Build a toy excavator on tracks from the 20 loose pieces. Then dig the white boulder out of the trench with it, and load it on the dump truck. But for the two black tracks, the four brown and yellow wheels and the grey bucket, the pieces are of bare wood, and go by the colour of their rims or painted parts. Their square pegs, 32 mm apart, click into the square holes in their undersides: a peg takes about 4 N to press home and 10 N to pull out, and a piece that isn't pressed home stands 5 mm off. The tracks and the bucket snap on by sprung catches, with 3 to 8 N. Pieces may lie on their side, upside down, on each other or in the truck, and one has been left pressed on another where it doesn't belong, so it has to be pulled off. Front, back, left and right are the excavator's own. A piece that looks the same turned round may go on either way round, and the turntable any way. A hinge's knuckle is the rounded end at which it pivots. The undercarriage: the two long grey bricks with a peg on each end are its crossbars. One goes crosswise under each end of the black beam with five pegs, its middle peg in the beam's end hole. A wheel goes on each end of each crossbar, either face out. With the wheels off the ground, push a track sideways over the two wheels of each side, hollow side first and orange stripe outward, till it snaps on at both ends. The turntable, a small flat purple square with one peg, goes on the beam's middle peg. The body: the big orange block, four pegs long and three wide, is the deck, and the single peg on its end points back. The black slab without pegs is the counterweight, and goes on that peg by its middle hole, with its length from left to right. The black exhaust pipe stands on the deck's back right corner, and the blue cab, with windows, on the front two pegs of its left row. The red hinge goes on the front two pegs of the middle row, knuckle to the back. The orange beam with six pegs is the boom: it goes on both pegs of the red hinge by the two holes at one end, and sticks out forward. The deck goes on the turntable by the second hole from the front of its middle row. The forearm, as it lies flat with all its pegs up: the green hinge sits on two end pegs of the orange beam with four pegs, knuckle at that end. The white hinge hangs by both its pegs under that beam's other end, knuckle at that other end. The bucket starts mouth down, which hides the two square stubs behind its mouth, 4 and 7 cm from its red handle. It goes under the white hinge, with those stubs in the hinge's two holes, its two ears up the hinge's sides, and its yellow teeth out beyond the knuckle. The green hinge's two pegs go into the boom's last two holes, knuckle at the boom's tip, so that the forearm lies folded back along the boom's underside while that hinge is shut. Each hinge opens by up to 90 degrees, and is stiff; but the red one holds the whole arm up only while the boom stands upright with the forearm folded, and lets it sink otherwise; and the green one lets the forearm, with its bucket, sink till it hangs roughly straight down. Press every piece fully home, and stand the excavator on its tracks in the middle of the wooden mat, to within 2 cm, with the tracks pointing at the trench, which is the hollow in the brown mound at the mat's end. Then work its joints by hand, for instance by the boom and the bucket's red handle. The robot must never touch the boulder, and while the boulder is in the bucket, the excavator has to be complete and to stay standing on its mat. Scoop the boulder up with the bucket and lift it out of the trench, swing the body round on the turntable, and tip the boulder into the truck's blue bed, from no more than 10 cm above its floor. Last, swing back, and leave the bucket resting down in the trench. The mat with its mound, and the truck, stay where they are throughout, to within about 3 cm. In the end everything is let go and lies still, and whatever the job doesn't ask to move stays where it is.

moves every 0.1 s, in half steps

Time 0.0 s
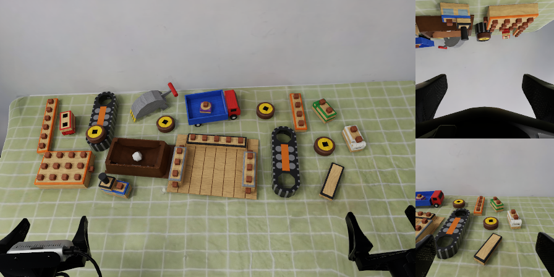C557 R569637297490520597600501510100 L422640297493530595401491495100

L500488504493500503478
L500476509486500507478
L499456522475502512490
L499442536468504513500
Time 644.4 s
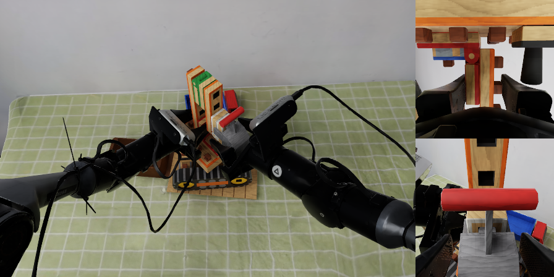C557 R503626335439533571576499565067 L492637351575519563436499577042

R502492499
R502492499
R499494498
R506494493
R511494486
R524496471
R533500462
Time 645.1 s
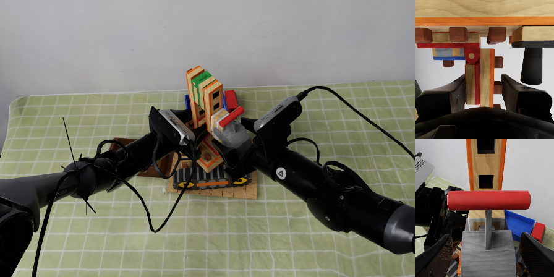C557 R505624332438532572576500565067 L492637351575519563436499577042

R529504467
R524504471
R523506474
R522506476
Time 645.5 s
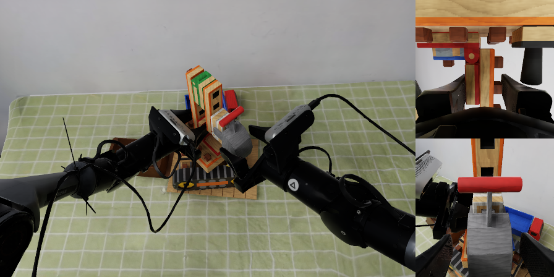C557 R508623328438532571575500566067 L492637351575519563436499577042

R521506479
R520506482
R516506486
R514506487
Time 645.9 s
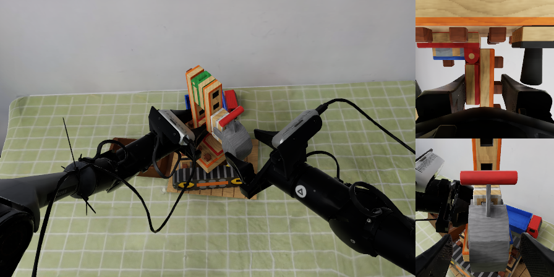C557 R510623326438532571575500566067 L492637351575519563436500577042

R516506486
R517508485
R515508489498500496460
R509508491498500496460
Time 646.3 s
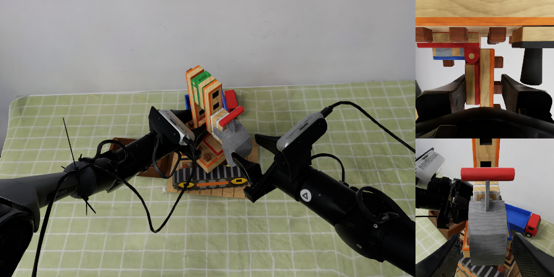C557 R512623324438532571575500566052 L492637351575519563436500577042

R506506495498500496460
R505506496499500498474
R505504496499500498487
R505504496
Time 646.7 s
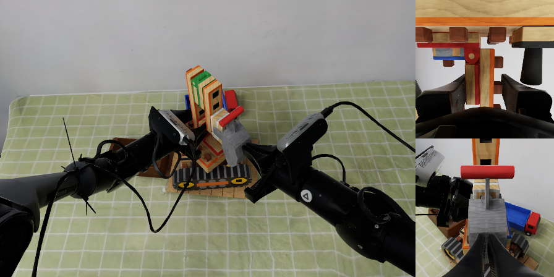C557 R512623324438533571575500566003 L492637351575519563436500577042

R504504498
R504506498
R502504499
hold
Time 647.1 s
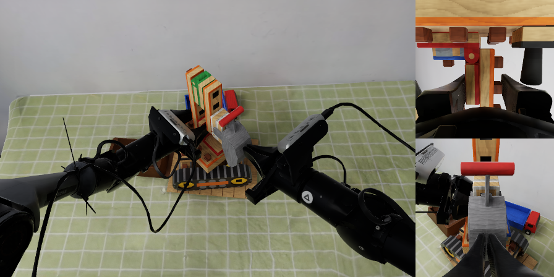C557 R512624323438534571575499566003 L492637351575519563436500577042

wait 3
R496500506
R491498513
R489498514 L501500497501502502490
R489498514501500502500 L505500496
R489496514 L514500487501508502490
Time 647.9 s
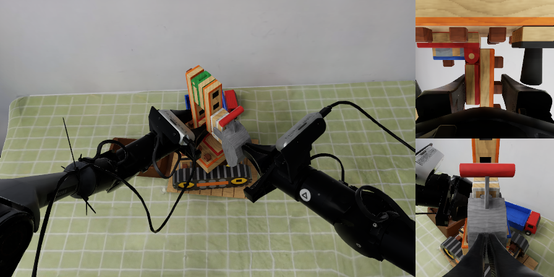C557 R512624324438534571575499566003 L492637351575519563436500577042

R487492515503500505500 L523500478504512503490
R485486516504500505500 L534498469506516504490
R487482515507500506500 L540496464506520504490
R488484512507500506500 L536498468506518504490
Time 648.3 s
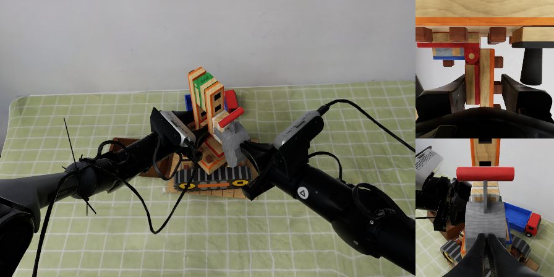C557 R511624325438533571575499566003 L494637350577518562437500578042

R490486511504500505500 L533498471506516504490
R490488511504500505500 L533496471506516504490
R490488511504500505500 L533496471506516504490
R492492511504500503500 L520498482505510502490
R491494509 L513498490504506503490
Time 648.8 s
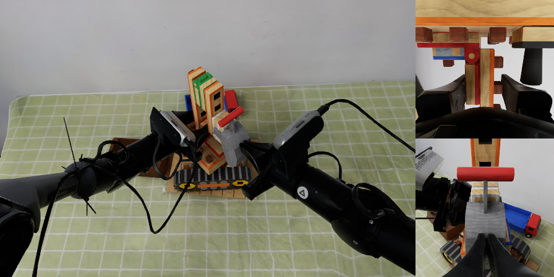C557 R511624325438533571575499566003 L493637350577518562437501578042

R493496508501500502500 L508498494504504503490
R494498507 L504500498504502503490
R494500505 L500500500504500503490
R498502501 L498500501
R503502496498500501500 L497500504502500504490
R506504493 L494500505502498504490
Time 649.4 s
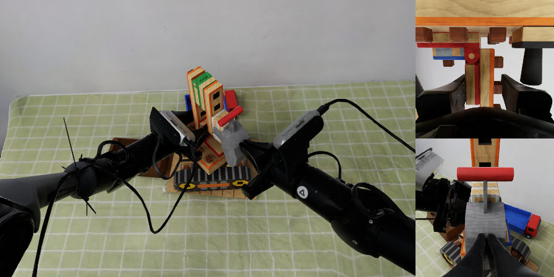C557 R511624325438532571575500566003 L493637350577518562437501578042

R510504489 L493500508
R508504489 L493500508
R506502493 L494500507
R504502494 L494500507
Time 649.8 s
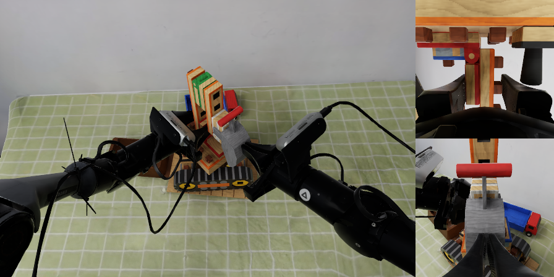C557 R512624324438533571575500566003 L493637350577519562437501578042

R503502496 L494500507
R503500496 L493500508
R503500496 L494500505
L495500504
L495500504
L495500504
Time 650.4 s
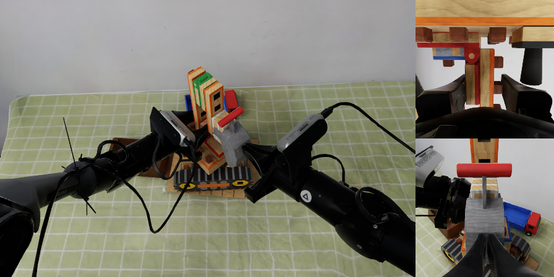C557 R512624324438533571575500566003 L493637350577519561438500578042

L495500504
L495500504
L495500504
L495500504
L495500504
L497500504
L497500504
hold
R500500500499500498540
